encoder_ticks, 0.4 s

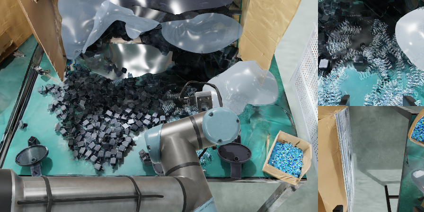R joints 44 -127 111 -96 -71 -41, 372 -542 411, 47 -1 -88, 2 100 0, 88. L joints 17 -60 96 -131 -60 100, 448 -66 78, 50 8 -86, 14 -99 -1, 70. Camera -1 -4 842, 56 7 -82, 4 -100 -5
2553,607,3313,961,1238,1585,88,2242,1370,3139,557,1363,3191,70

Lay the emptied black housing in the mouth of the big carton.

2553,607,3313,961,1238,1585,88,2242,1367,3135,561,1358,3191,88
